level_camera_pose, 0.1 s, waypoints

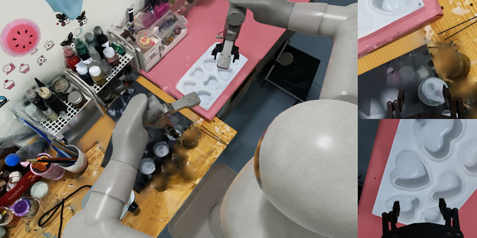R 189 881 644, 1 100 0, -98 1 20, 70. L -27 902 349, 26 94 21, 50 5 -87, 69. Camera 939, 0 92 39, 100 0 0
R547720411501600500402501520070 L493726337526594521550505413069

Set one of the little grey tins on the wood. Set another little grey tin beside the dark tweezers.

R534720392500600500403500475070 L480726317512599507527504404070
